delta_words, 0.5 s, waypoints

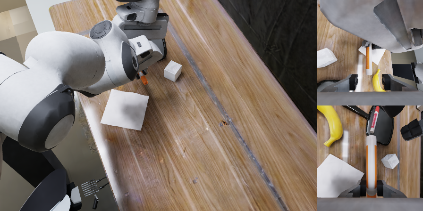R -59 914 661, 34 93 15, 85 -37 37, 17. L -76 871 746, -24 89 -38, -85 -38 -37, 44. Camera 1042, 0 86 50, 100 0 0

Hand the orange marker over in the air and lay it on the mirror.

R right 2 down 1 away 3 tipaway 0 close 17 L left 6 down 43 near 17 tipaway 0 close 5
